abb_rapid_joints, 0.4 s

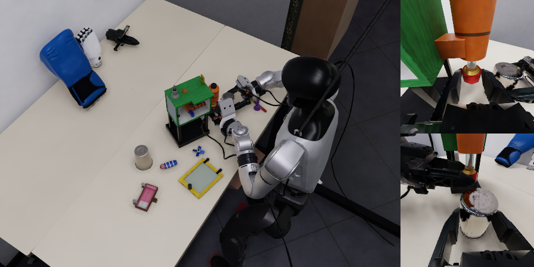R joints -30 -63 56 13 57 -22 31, 307 -120 47, 54 79 -30, 83 -56 0, 53. L joints -24 7 -41 -6 -16 22 19, 332 -60 85, 85 -50 -16, -51 -86 -4, 35. Camera -96 729 1237, 29 -48 -83, -85 -52 0
T_ROB_R: MoveAbsJ [-30.2,-63.0,56.2,12.7,57.3,-22.4,30.6], vmax, fine, tool0;
T_ROB_R: g_MoveTo 53.1;
T_ROB_L: MoveAbsJ [-23.8,6.8,-41.3,-6.5,-15.8,21.5,19.4], vmax, fine, tool0;
T_ROB_L: g_MoveTo 34.6;

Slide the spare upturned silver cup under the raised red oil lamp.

T_ROB_R: g_MoveTo 12.5;
T_ROB_L: MoveAbsJ [-23.9,6.9,-41.3,-6.8,-16.1,21.7,19.5], vmax, fine, tool0;
T_ROB_L: g_MoveTo 0.0;
